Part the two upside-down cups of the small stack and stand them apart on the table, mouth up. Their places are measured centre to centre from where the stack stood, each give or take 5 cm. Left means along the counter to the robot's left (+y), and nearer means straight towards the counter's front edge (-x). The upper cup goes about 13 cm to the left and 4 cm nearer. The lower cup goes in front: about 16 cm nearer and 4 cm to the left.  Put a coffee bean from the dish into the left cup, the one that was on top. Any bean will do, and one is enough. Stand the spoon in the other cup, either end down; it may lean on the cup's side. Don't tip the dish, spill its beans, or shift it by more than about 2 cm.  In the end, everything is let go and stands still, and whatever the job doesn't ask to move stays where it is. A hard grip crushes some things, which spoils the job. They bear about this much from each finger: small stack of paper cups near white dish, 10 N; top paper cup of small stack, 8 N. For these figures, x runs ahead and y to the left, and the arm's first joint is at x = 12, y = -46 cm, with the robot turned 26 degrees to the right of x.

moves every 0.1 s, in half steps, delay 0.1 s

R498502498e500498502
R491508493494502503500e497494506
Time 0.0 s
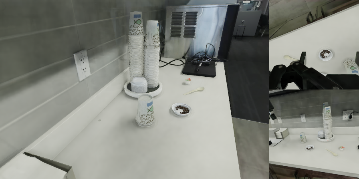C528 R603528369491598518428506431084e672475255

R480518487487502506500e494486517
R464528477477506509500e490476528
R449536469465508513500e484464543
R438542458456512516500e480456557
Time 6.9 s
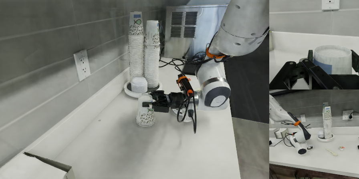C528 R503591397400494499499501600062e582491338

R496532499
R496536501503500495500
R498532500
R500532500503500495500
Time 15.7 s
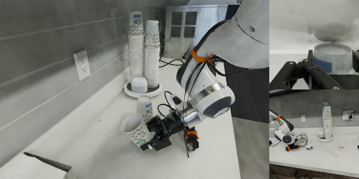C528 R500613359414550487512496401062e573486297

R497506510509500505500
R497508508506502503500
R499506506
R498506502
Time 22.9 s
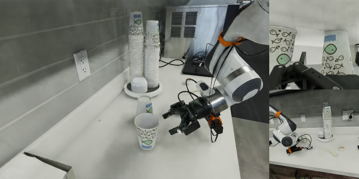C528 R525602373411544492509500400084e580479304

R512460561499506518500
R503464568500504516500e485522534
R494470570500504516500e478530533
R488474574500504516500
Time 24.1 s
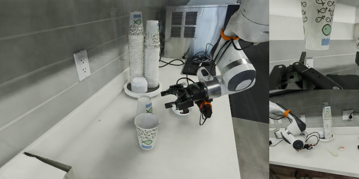C528 R522590394403524497503502400084e578484317

R482506531495506505500
R484506529497504505500
R487506524497504505500
R491506521496504503500
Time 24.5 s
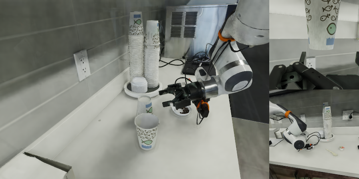C528 R520590396403523498503502400084e576486317

R492508517496504503500
R492508515496504503500
R494506515494504503500
R494506515496504503500
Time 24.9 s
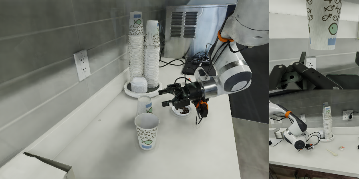C528 R520590396402522499502501400084e576487318

R496506513
R497506508
R499504504
hold
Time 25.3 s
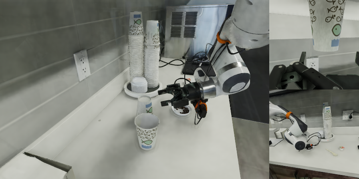C528 R519591398402521499501500400084e575488318

hold
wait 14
R482506499
R462516499
R439520498
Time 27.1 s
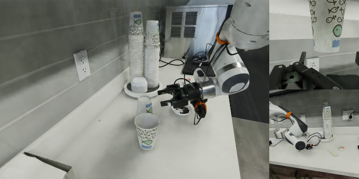C528 R518591398402520500500500400084e574489318

R423524499
R426526502
R432524505499500492500
R446526505499500492500
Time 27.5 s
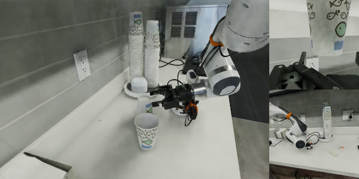C528 R508590397402518499501500400084e574489318

R456526506499500492500
R472526504499500492478
R482528504501500492478
R488528504501500492480
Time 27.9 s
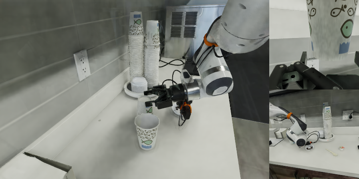C528 R504590397402518499501500400073e573490317

R490526503501502492490
R492526503501502492500
R492526503501502492500
R492522501499500492500
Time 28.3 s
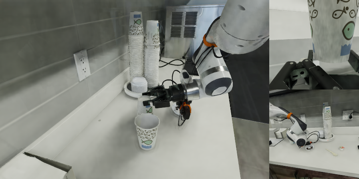C528 R503592398402519500501500400062e572491317

R494516499
R496508501
hold
R503498504
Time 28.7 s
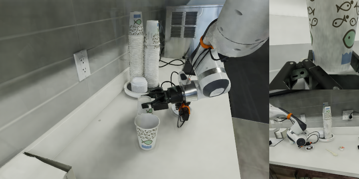C528 R502594398402522499501500400062e571493316

R505496503
R502502502
R502512502
R500520502
R498526500
R496528499500500498500
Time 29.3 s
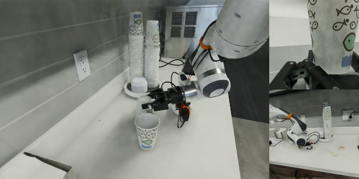C528 R502595398402522500500500400062e570493316

R497534496
R499532496
R501532496
R503530495
